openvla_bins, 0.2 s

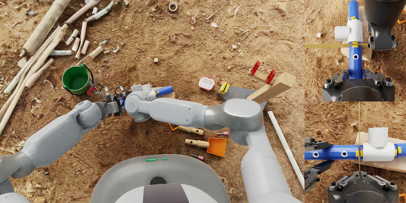R -43 34 1207, 1 8 100, 97 -25 1, 2. L -116 0 1201, 39 -17 91, 26 96 7, 32. Camera 1255, 0 -26 -97

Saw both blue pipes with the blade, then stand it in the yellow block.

127 123 128 128 128 128 0 128 128 128 128 128 128 0
